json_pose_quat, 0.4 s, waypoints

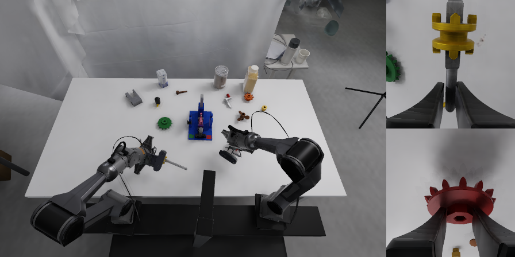R 281 -192 59, 39 -25 -88, 63 77 6, 26. L 205 201 99, 43 -19 -88, -80 37 -47, 10. Camera -173 38 927, 52 -2 -85, -1 -100 2
{"right": {"position": [0.281, -0.192, 0.059], "rotation": [0.235, 0.332, 0.912, -0.054], "gripper": 0.026}, "left": {"position": [0.205, 0.201, 0.099], "rotation": [0.134, -0.525, 0.815, -0.204], "gripper": 0.010}}

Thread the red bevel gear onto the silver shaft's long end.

{"right": {"position": [0.236, -0.137, 0.062], "rotation": [0.188, 0.354, 0.915, 0.042], "gripper": 0.000}, "left": {"gripper": 0.000}}
